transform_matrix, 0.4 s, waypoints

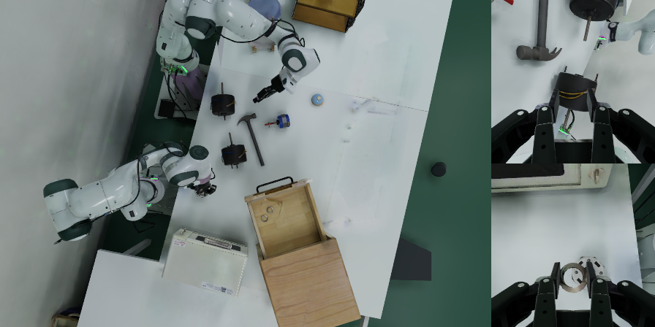R 322 -306 196, 3 -48 -88, -100 3 -5, 32. L 462 195 148, -61 -58 -54, -36 -40 84, 39. Camera 503 -193 1554, -1 5 -100, 97 25 0
right matrix: -0.048 -0.998 0.028 0.322 -0.876 0.028 -0.482 -0.306 0.481 -0.047 -0.876 0.196; gripper: 0.032
left matrix: 0.706 -0.359 -0.610 0.462 -0.707 -0.399 -0.584 0.195 -0.034 0.844 -0.536 0.148; gripper: 0.039

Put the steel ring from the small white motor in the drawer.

right matrix: -0.366 -0.923 -0.119 0.425 -0.915 0.381 -0.133 -0.313 0.168 0.061 -0.984 0.317; gripper: 0.000
left matrix: 0.707 -0.358 -0.610 0.462 -0.706 -0.401 -0.583 0.195 -0.036 0.843 -0.536 0.148; gripper: 0.040
